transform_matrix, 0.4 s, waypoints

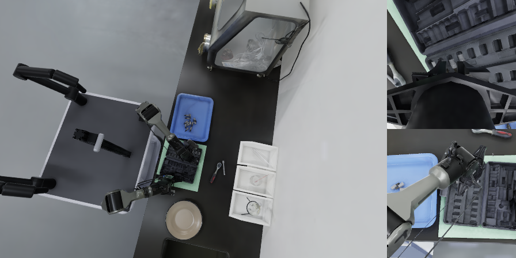R 267 -75 30, 3 35 -94, 100 5 5, 0. L 367 48 45, 28 -9 -96, -84 45 -29, 17. Camera 400 -88 1337, -4 25 -97, 98 20 1
right matrix: -0.068 0.997 0.032 0.267 0.935 0.053 0.350 -0.075 0.347 0.054 -0.936 0.030; gripper: 0.000
left matrix: -0.457 -0.843 0.284 0.367 -0.888 0.452 -0.085 0.048 -0.057 -0.291 -0.955 0.045; gripper: 0.017

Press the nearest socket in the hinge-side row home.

right matrix: -0.056 0.998 0.015 0.264 0.941 0.048 0.336 -0.076 0.335 0.033 -0.942 0.019
left matrix: -0.485 -0.823 0.295 0.372 -0.871 0.485 -0.077 0.048 -0.080 -0.294 -0.952 0.036
